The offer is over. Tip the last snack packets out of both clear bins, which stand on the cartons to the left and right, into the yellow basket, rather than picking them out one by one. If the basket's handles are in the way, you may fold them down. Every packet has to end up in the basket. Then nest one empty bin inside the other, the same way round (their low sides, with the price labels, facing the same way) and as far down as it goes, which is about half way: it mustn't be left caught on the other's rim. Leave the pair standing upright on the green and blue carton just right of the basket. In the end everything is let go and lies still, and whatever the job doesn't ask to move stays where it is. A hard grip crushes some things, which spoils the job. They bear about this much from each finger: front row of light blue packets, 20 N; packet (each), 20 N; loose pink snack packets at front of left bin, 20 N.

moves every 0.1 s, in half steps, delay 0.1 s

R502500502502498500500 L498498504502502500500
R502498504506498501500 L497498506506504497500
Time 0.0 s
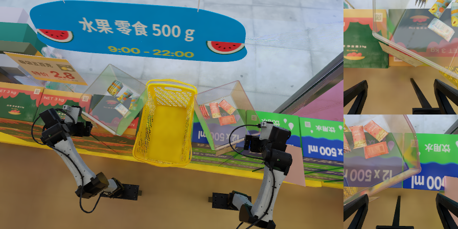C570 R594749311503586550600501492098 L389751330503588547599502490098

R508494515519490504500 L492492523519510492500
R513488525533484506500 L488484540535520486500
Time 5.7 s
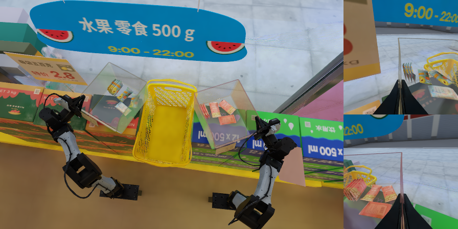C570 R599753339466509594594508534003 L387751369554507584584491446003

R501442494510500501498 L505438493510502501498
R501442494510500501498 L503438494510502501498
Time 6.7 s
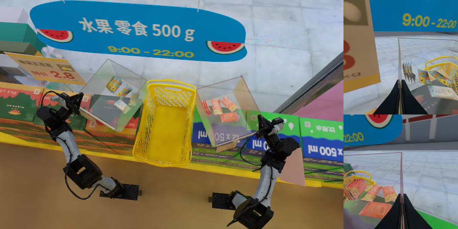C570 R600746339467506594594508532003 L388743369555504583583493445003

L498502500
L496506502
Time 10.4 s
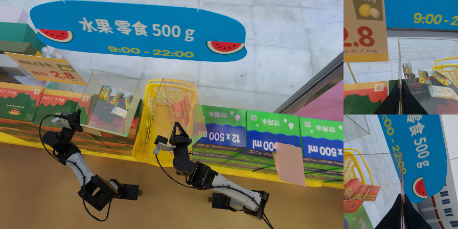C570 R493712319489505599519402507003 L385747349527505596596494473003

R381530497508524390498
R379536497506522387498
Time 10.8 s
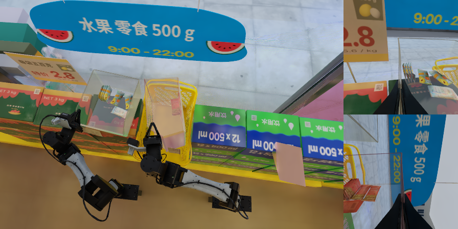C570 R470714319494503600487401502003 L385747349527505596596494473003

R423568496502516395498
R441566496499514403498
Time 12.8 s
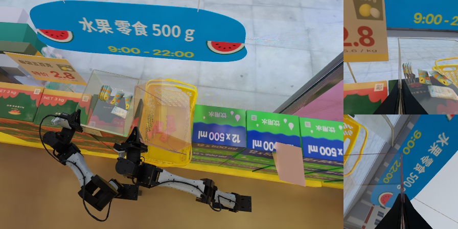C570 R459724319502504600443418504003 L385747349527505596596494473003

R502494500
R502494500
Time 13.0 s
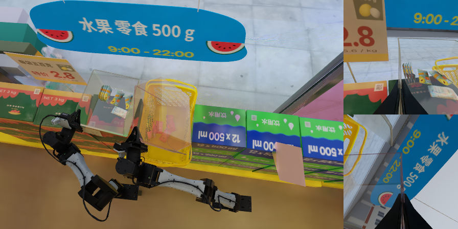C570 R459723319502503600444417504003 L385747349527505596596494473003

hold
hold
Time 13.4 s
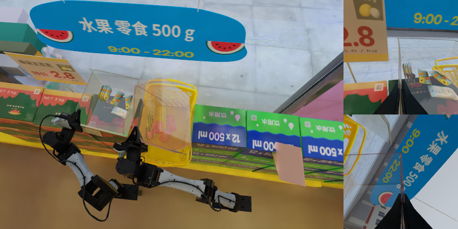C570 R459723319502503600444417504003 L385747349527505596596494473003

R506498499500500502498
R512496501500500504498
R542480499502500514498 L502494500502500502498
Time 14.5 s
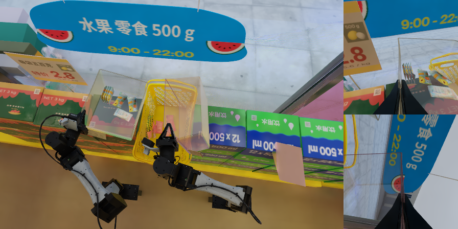C570 R505706317507503600488401504003 L405726340526511596593523473003

R647466498505496580498 L613374469530496591498
R646466496505494582498 L607394470528492589498
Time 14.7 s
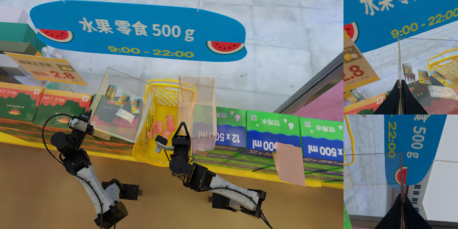C570 R518703317508503600502400503003 L418720337528513595587540469003

R648462496505494586498 L600400473530488589498
R646464494508494588498 L582412477533484583498
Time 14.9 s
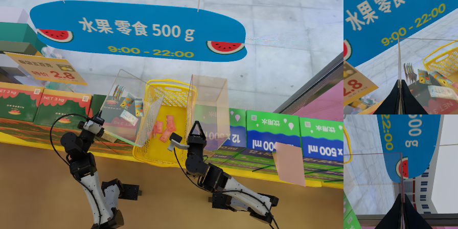C570 R529701317509504600513401503003 L428718334529515594579551467003

R642466494510494589498 L566418481535480577498
R634472493510492589498 L552424482534476571498
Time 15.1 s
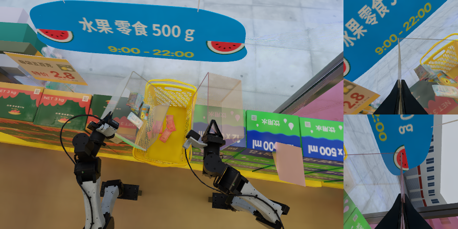C570 R544697317512504599530405500003 L439717332531517593568565465003

R628474494510490591498 L546426483536474568498
R616474495512486591498 L549428485538472568498
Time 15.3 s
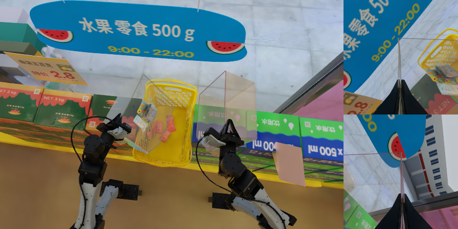C570 R559697317516507598543410499003 L448717330532519593557575465003

R602466495518482593498 L551430488540470568498
R582454491524478590498 L565444491538470572498
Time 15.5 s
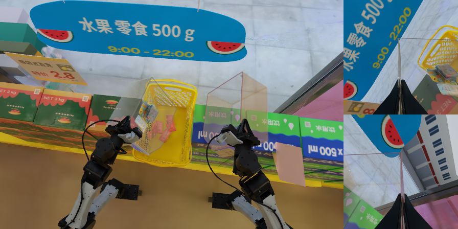C570 R574699318522511597555417497003 L458716327531519593544584469003

R567444485530474587498 L577454489539470576498
R554436480533472583498 L587460488537470580498
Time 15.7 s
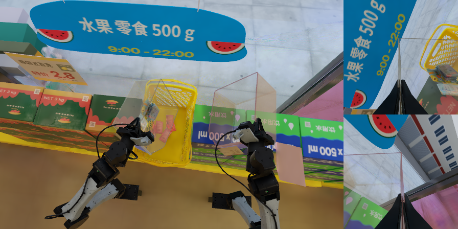C570 R588699319525514596570429493003 L472717325529516594527593476003

R548434477535470581498 L591464490536470585498
R554432478535470579498 L591468490534470589498
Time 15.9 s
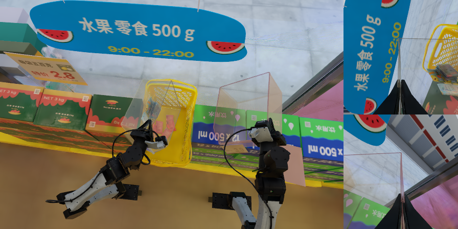C570 R596698317525514596577437489003 L481718323528515595515597480003

R559436487535468581498 L591468490532472593498
R568444495533466583498 L591480488531476595498
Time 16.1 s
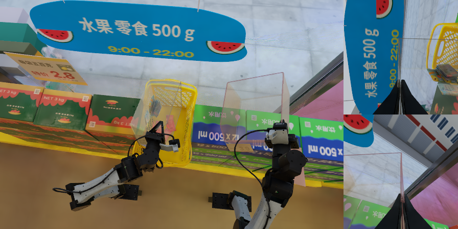C570 R611696315526512596586453482003 L495718322524513596495599488003

R570448498534466585498 L593492488531478597498
R558450498533466581498 L587508486529480597498
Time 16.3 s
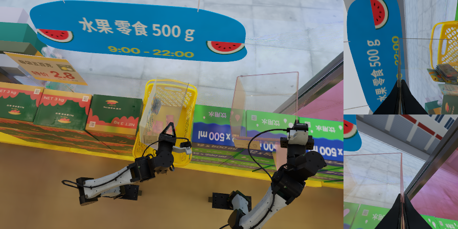C570 R623695315525511596592467479003 L505720321522511597480598494003

R544452497531466577498 L581520485525482598498
R518456496526468568498 L557520488522482590498
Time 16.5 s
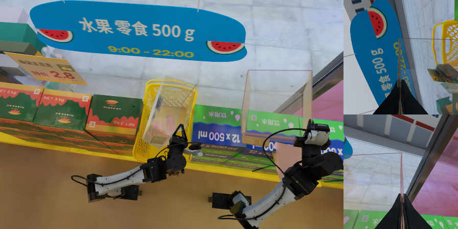C570 R632694315523509597596480479003 L514724319521510597465594498003

R502460496523470560498 L537510490521482578498
R481464496519474548498 L513496492517482565498
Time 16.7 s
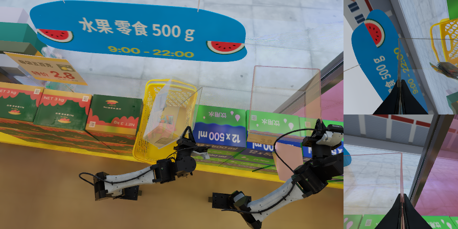C570 R635693316520508598597487481003 L518727319520510598458591500003

R471466495519476540498 L499486494516482555498
R467470496516480534498 L491480495515482545498
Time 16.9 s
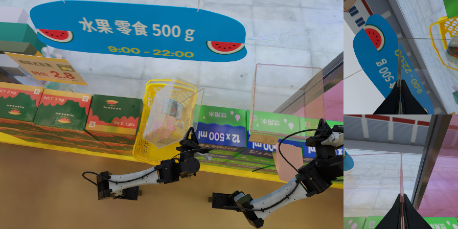C570 R635692316518507598598490483003 L519727319519509598452588501003

R467474496514482533498 L489482495513484541498
R471478495512484533498 L491488495511484541498
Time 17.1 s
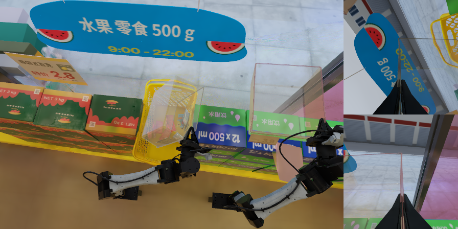C570 R634692316516506599598491485003 L518726319517508598451587501003

R473478495509486531498 L493490495508486537498
R475478495509488531498 L495492494508486537498
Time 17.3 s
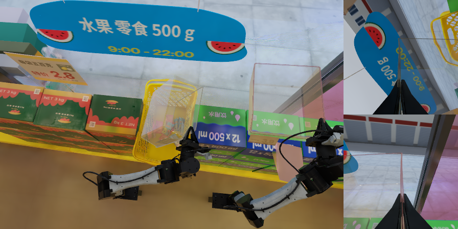C570 R634691315515505599599492486003 L518725319517508598451587501003

R477482496509488531498 L495494494508488537498
R482490500507490531498 L495498494508488535498
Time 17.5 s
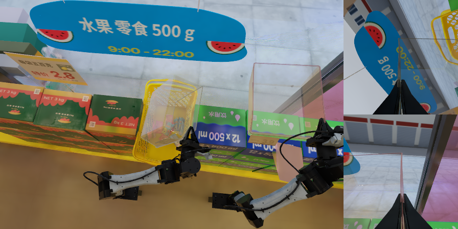C570 R633689315512504599599492488003 L519725318516507599450586501003

R488498499503494530498 L492498499508490533498
R494502499503498526498 L488496501505492530498
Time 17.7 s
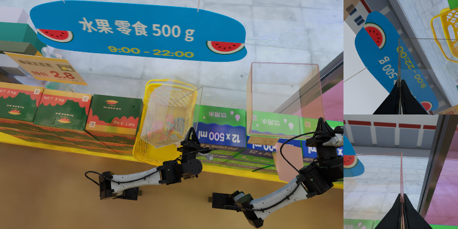C570 R631689315509503600600496491003 L519725318513507599446584501003

R500500498502502522498 L490496501505494526498
R502502498502504518498 L494498501502498520498
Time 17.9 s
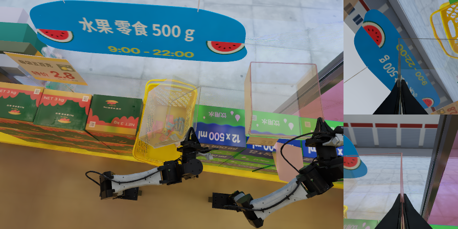C570 R631689315508503600600500492003 L518724318510506599442582501003

R502502498500504514498 L498502500502500516498
R502502500501504510498 L502502500501502512498
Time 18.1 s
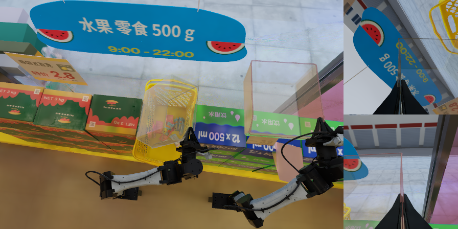C570 R631689315508503600600503492003 L517724318509506599441580501003

R502502500501504506498 L504504500501504508498
R502502498 L504504500499504508498
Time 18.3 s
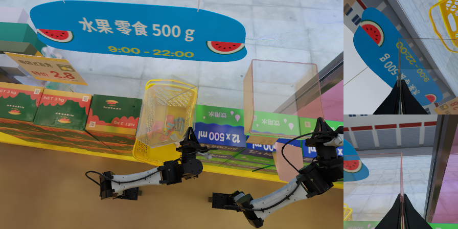C570 R631688315508502600599506491003 L517724318509505599441581501003

L504506500499502510498
R504504502 L504506500499502508498
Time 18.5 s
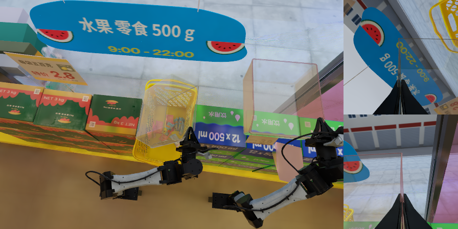C570 R630688315509502600599505491003 L517724318509506599439579501003

R506508503 L504500500
R506508503 L504502500
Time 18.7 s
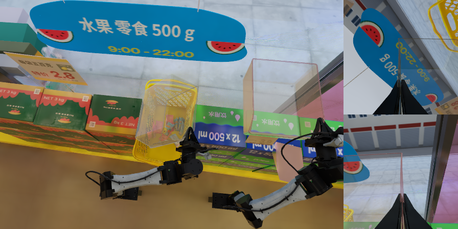C570 R631688315509502600599506490003 L517724318509506599439579501003

R506506501 L504502500
hold
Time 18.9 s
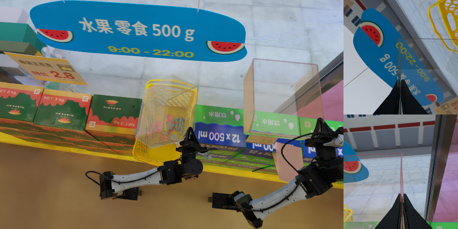C570 R631689315510503599599506490003 L517724318509506599439579501003

hold
hold
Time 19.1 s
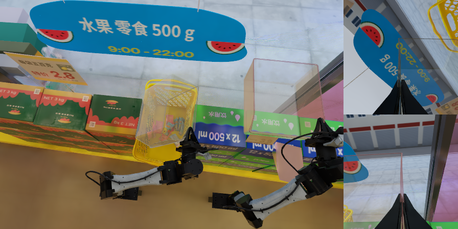C570 R631689315510503599599506490003 L518725318510506599438579501003

hold
hold
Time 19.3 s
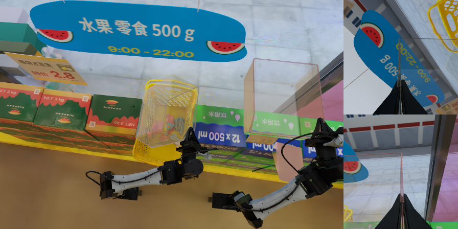C570 R631689315510503599599506490003 L518725318510506599438579501003

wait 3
L500494500500500498498
L500490500500500496498
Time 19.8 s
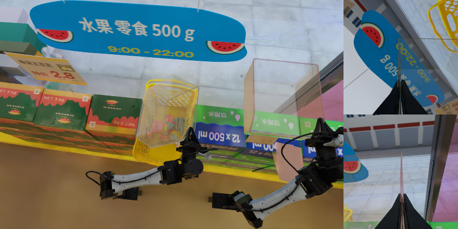C570 R631689315510503599599506490003 L518724318510507599438579501003

L500472502500500480498
L500456504498500464498
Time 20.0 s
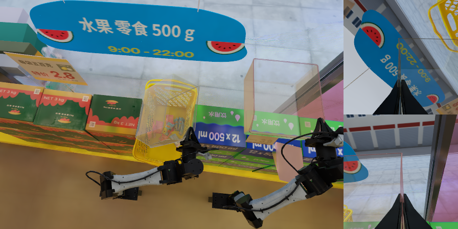C570 R631689315510503599599506490003 L518722318510506599439579501003

L501448508496498444498
L501444510493498422498
